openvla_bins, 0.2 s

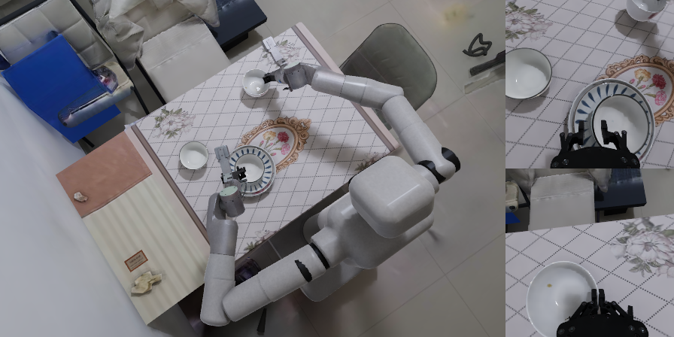R 62 -380 1536, -35 -23 91, 85 -49 20, 3. L -72 9 1404, -4 -38 93, 96 -28 -8, 27. Camera 1497, 0 -21 -98

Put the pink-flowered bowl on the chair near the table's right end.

128 129 132 128 128 128 0 129 128 137 128 128 128 102
